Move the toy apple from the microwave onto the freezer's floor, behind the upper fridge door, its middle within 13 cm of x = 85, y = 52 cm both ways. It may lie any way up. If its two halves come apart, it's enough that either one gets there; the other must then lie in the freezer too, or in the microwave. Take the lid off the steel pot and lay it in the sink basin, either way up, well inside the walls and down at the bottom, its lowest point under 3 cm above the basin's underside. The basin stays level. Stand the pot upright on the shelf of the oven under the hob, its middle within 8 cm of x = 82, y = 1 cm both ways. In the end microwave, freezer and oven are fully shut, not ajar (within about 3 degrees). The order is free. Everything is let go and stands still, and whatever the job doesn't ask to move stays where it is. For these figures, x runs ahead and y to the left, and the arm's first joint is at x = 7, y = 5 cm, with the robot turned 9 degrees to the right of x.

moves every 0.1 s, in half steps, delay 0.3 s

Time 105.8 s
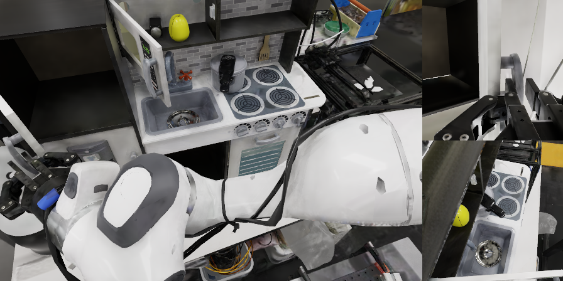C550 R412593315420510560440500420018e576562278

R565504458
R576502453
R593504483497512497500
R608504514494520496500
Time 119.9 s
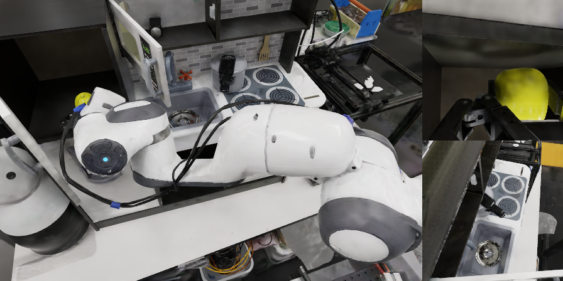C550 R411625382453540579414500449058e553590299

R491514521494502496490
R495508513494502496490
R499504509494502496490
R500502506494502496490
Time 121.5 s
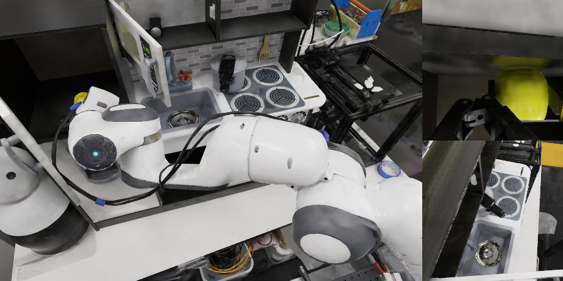C550 R407629388456542579413500451058e547602301

hold
R501498497500498500520
R501498497500498500520
R501498497500498500520
R502498499500498500515
hold
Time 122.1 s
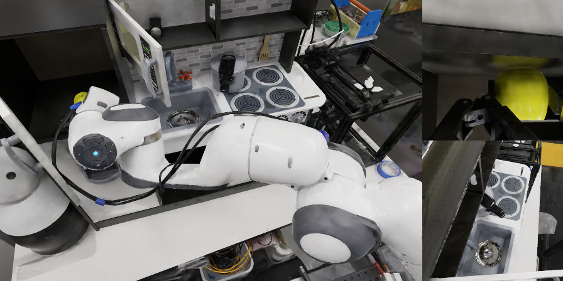C550 R407629388456542579413500451060e547602301

hold
hold
R501504497
R501504497
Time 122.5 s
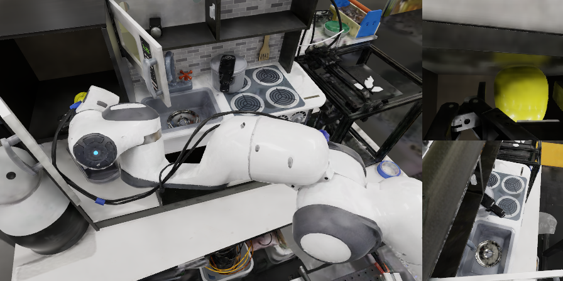C550 R407629388455542579413500451078e547602301

R503504497
hold
hold
R508492488
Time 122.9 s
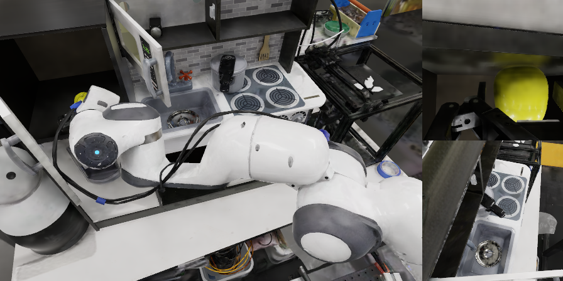C550 R407629388455542579413500450078e548601302

R514486477
R525474457
R538466441
R548462428
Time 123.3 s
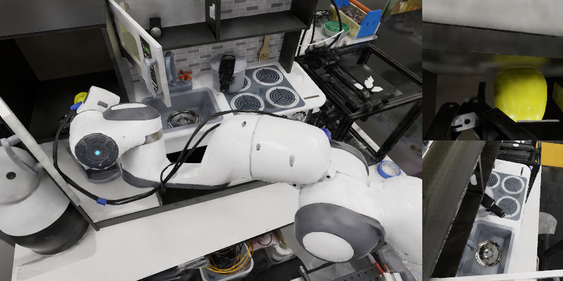C550 R407629387455543578414501450078e548599301

R556462421504500505500
R561470418508496508495
R565478421510492509495
R571484421513488510490
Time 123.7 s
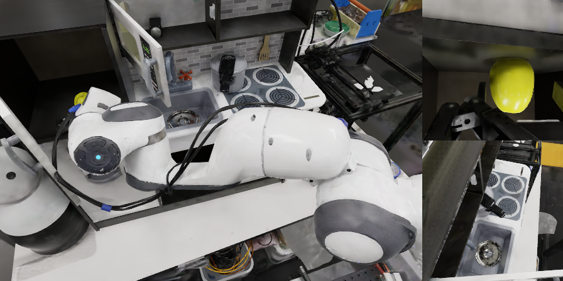C550 R410624379454544577414501448078e553589298

R576486421513486510495
R581484414514484512490
R584478409514484514494
R574476422512486512492
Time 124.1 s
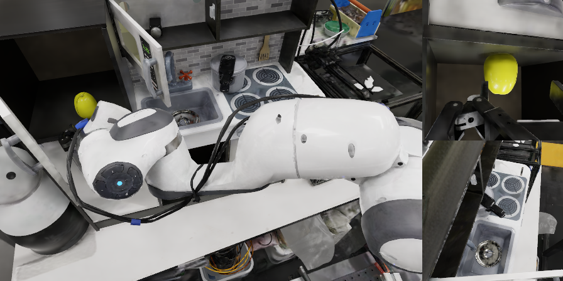C550 R416621367448539576417500444072e561577292

R563476437511490511500
R540478466508496510500
R519480488506500508500
R502484504503502507500
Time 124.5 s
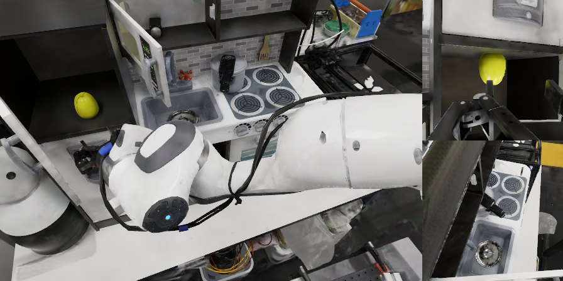C550 R427620351438532572424501434061e573565284

R492482512503502507500
R488482514501502508500
R486482514501502508500
R486482512503502507500
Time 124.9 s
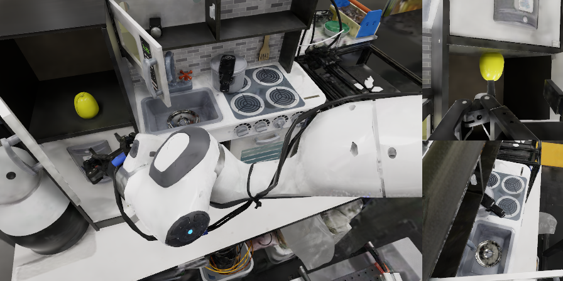C550 R433620346437531571426502433060e579561281

R486482508502500506500
R487488505
R488496503
R490502502
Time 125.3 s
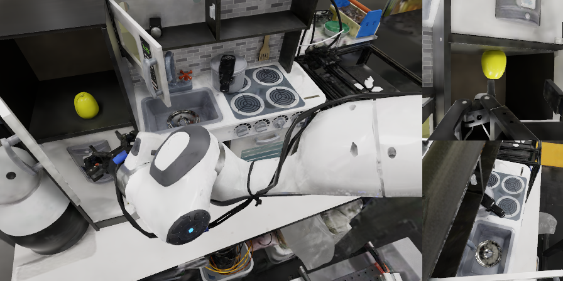C550 R433619348436529572425501433060e579561281

R493506503
R494508502
R496506502
hold
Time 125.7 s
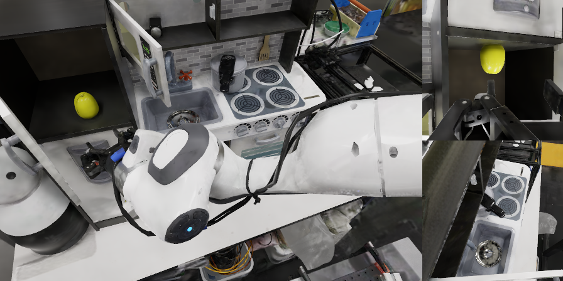C550 R432617348436528572425500433060e578561281

hold
hold
hold
hold
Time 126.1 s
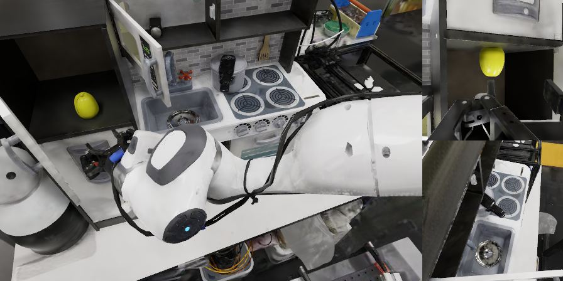C550 R431618348436528572425500433060e577562281

hold
R504500479503498501491
R508498456503494503491
R514500418504488505473
R524502386505484507481
R537500365508482508464
R547496357508482508479
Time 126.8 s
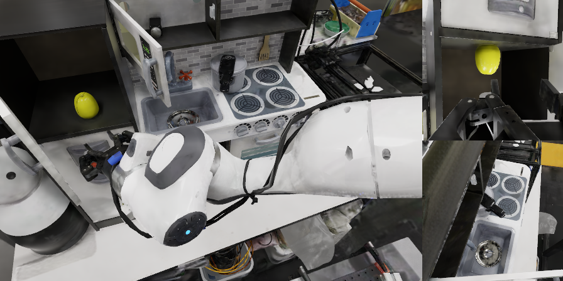C550 R429617345434526570427500431051e578562281

R542494361508484508468
R532494368508484508483
R496496374506486504486
R461500380503488501500
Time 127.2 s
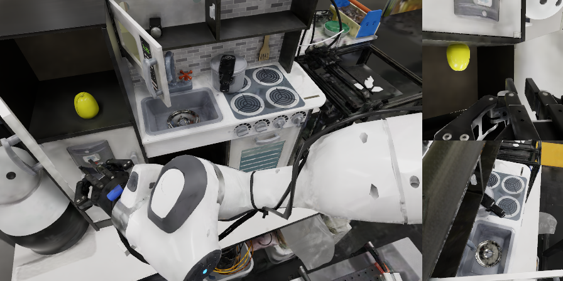C550 R429618326425521563436499424016e581560276

R438502409502490499500
R424506436501492497500
R419510499
R417514545500504496500
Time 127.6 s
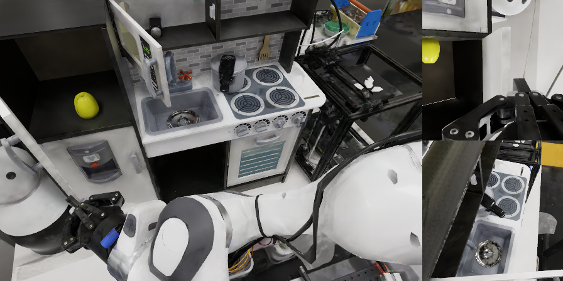C550 R426616305419517556443499418000e582558272

R446516572500508494500
R474516582500510494500
R511514578500510494500
R539508568500510494500
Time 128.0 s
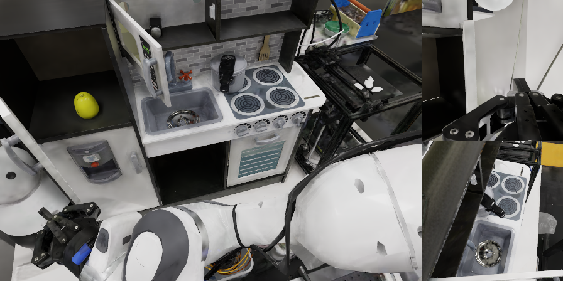C550 R416615302417515554445499417000e576562273

R556502563500510494500
R569502562500512494500
R585502580498520494500
R598502596498526494500
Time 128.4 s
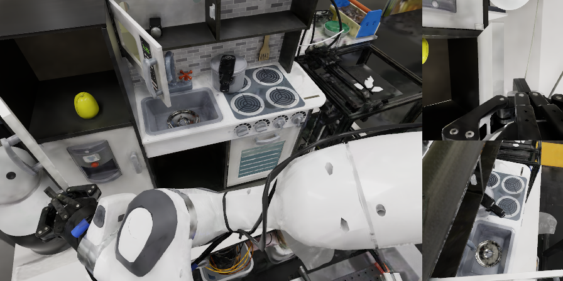C550 R414617313420515558441499419000e572564276

R598504615496534495500
R593506626496538495500
R580508631496538495500
R570508633497538493500
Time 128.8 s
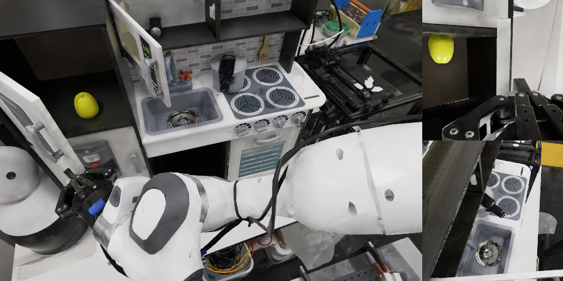C550 R422617326426515565434500425000e575562277

R558510634497538493500
R545512635497536493500
R524512626497532493500
R508514620497530493500
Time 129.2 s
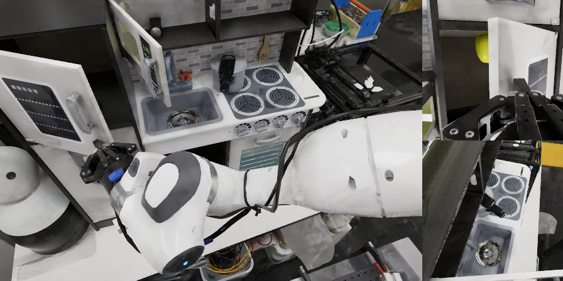C550 R431616346438515577422498438000e577562279

R497516603497526493500
R491516588495522493500
R489516567495518493500
R492514553495514493500
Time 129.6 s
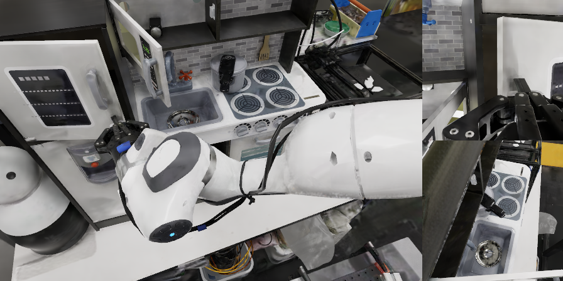C550 R436615364451514586413498451000e574564283

R495512535495510493500
R500512522495508493500
R504512514495506493500
R508510510495506493500
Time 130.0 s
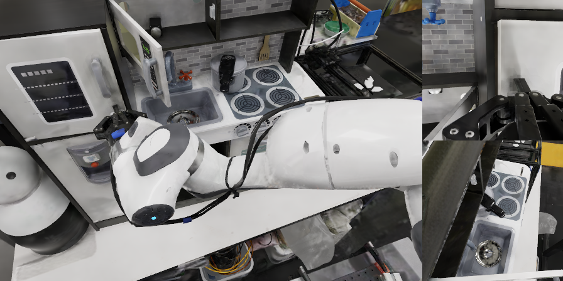C550 R434616373457514589410498457000e569568286

R508512510495506493500
R508512508494506492500
R507510506495504493500
R502506506
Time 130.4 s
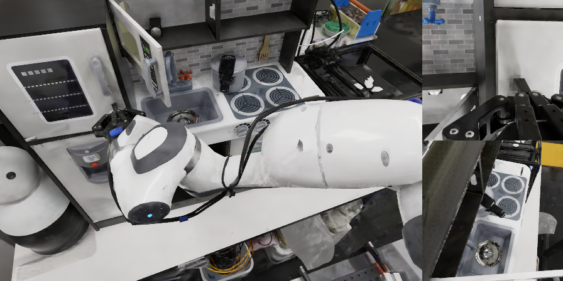C550 R434616374458514590409498458000e568569287

R502504504
hold
hold
hold
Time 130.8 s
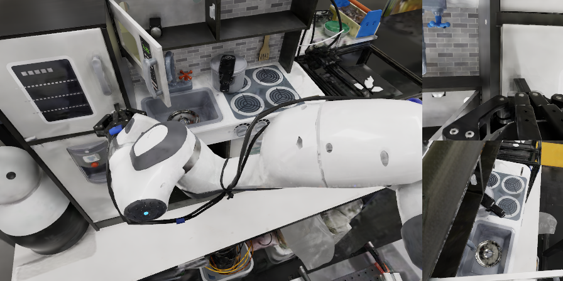C550 R435617375461517590408500460000e568569287

hold
hold
hold
hold
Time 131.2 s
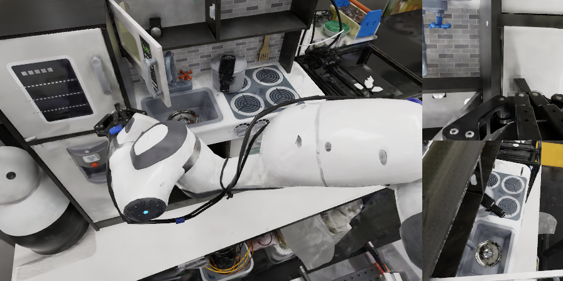C550 R435617375461518590408500460000e568569287

R509496481
R517492463
R537478433
R561464408
R590430409499508498514
R614400420499514498500
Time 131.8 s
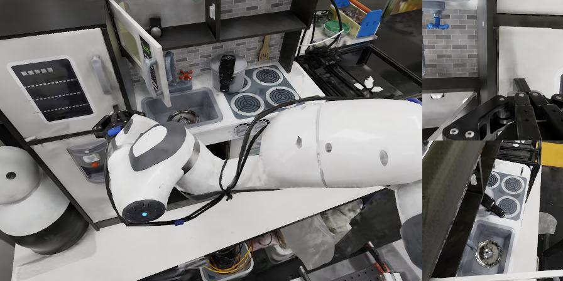C550 R434617373460518590408499460000e568569286

R630372442498520496506
R638362456498520496495
R636384483499516498494
R631410502499514498500
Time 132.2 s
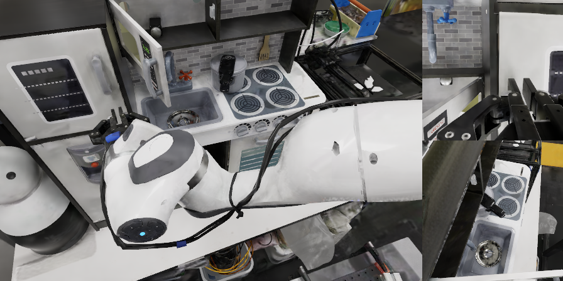C550 R441608363464520591407499464013e576563281

R626452532499508498500
R623478557
R626498575
R630506585
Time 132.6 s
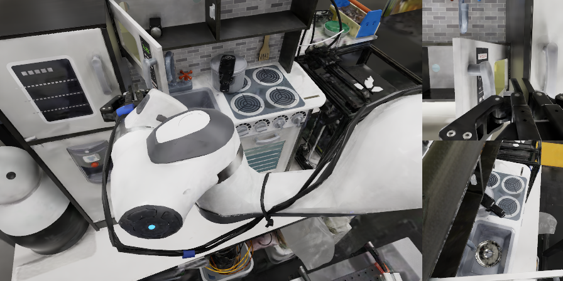C550 R454590360471521594404500471007e588556274

R629506592
R628502594
R617500601
R608502605
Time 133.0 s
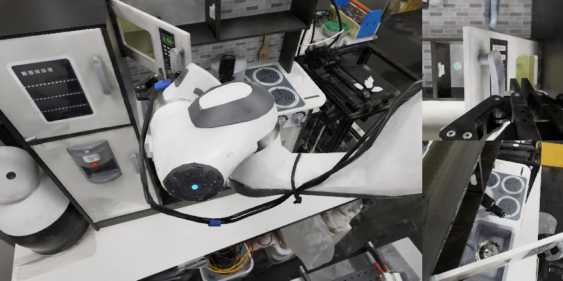C550 R472587373475522594403500474007e598554273

R592502613
R578504619
R558504619
R536502624502496504500
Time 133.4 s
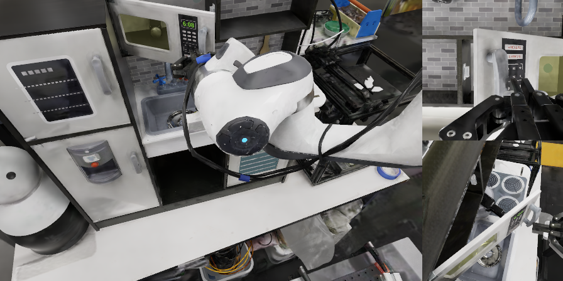C550 R487586390475522594403501474007e603553273

R511504616502496506500
R496504610503496503500
R487504594503496503500
R485502578503496503500
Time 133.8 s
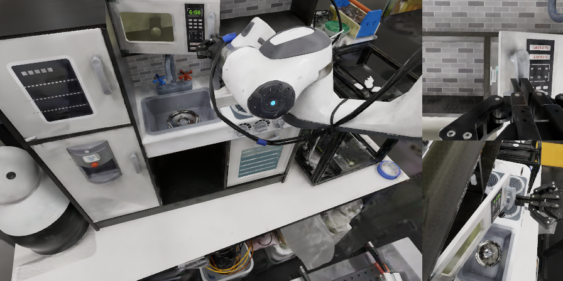C550 R498586408476523594403501475007e603553278

R486500560503496503500
R489498546503494503500
R493498529503494503500
R498496516
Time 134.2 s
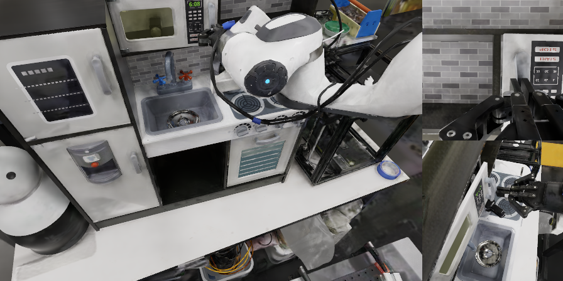C550 R498587421476522594403501475007e597556285

R501498508
R502498504
hold
hold
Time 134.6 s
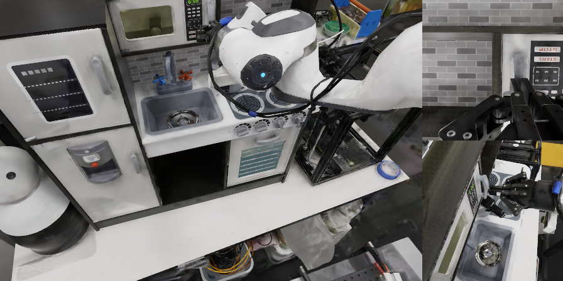C550 R497587426475522594403501475007e594557288

hold
hold
hold
R497500497
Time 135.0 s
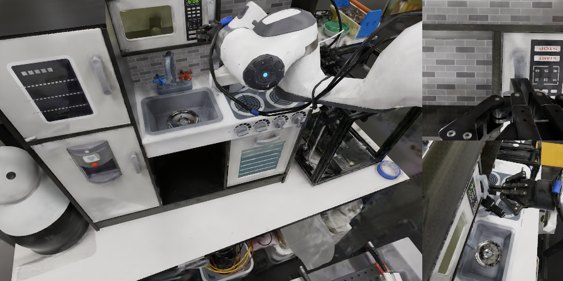C550 R497587426474521594404501473007e594557289

R497500497
R497500497
hold
hold
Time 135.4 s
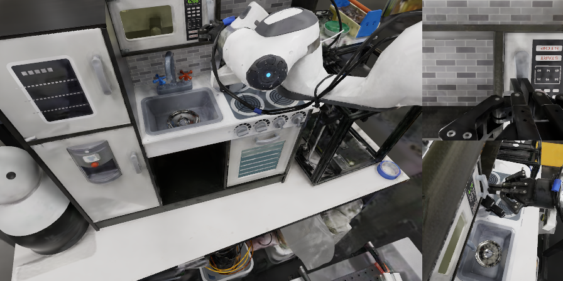C550 R497587426473520594404500473007e594557289

hold
hold
R509494479
R512490456
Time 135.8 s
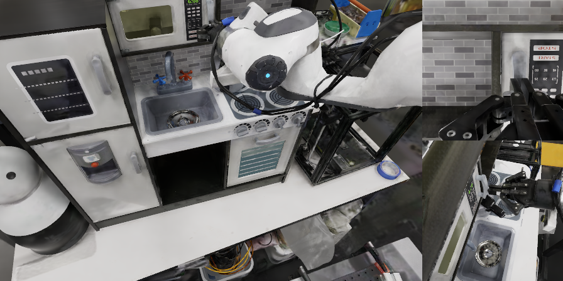C550 R497587426473520594404500472007e595557288

R525482420
R540476388
R553474372499504498521
R560476367499504498521
R561482371498504496540
R562488377498506496528
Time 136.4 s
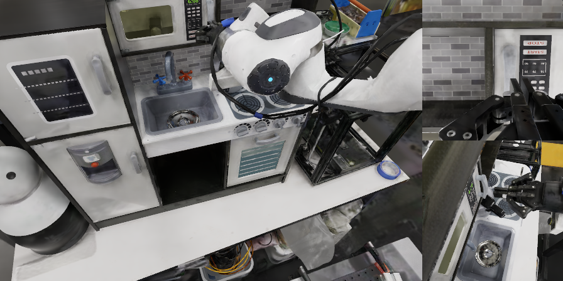C550 R496584419471520594404499471008e598556284

R555496393498506494531
R552500405495506493523
R541508431495504493511
R535512455495504493500
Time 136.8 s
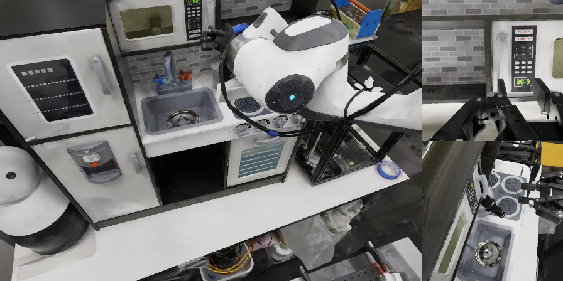C550 R501579403471518594404498471043e608552274

R530514473495506493500
R524514479495506493500
R521512483497506493500
R518512482497504493500
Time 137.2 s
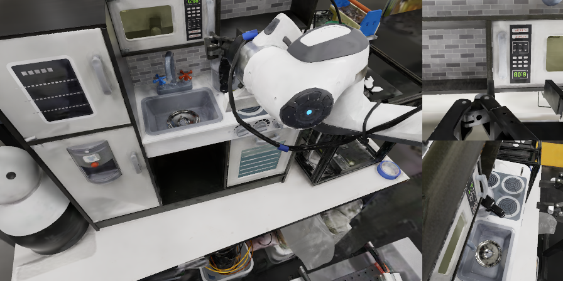C550 R504578395471518594404497471060e614552268

R517508482498504494500
R515504485
R512500493
R508498499
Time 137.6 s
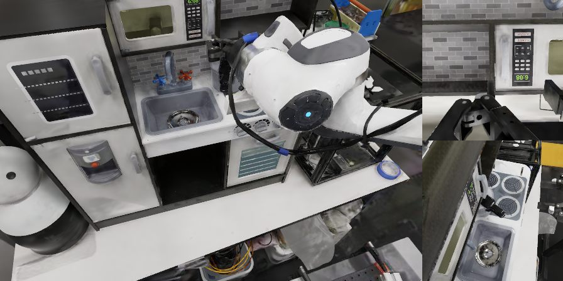C550 R505579395473520594404499472060e615552268

R503500503
R500500504
R496500506
R495500504
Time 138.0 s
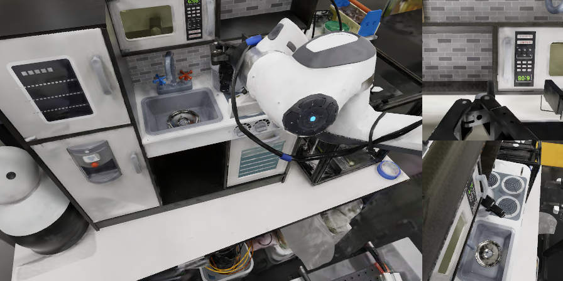C550 R507579392474521594404500473060e617552266

R495500504
R494500502
R493500503
R493500503
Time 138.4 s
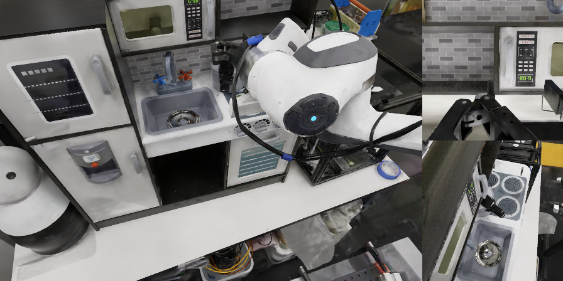C550 R507579393474521594404500474060e617552266

R495500504
R495500504
R495500504
R495500504
R495500504
R495500504
R495498504
R496498502
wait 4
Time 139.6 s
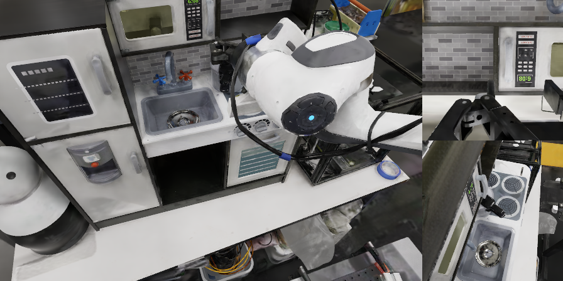C550 R507579393474521594404500474060e616552266

hold
